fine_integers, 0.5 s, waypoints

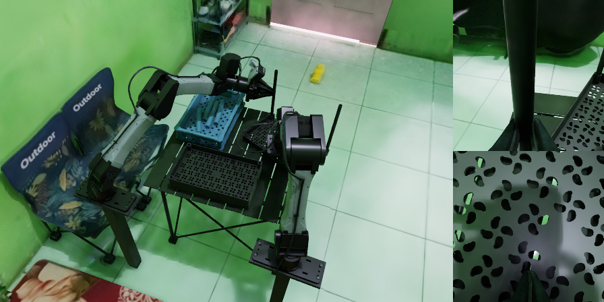R 407 -164 23, 48 17 -86, 34 -94 1, 0. L 557 -73 150, 27 -94 -21, -96 -27 -2, 11. Camera -497 -318 1034, 61 25 -75, 37 -93 0
40699,-16373,2303,-29076,-5109,-7930,0,55684,-7314,15008,15721,-12137,12948,1051

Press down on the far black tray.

39993,-16573,1729,-29173,-5044,-7354,0,55691,-7175,15023,15920,-11966,12556,0
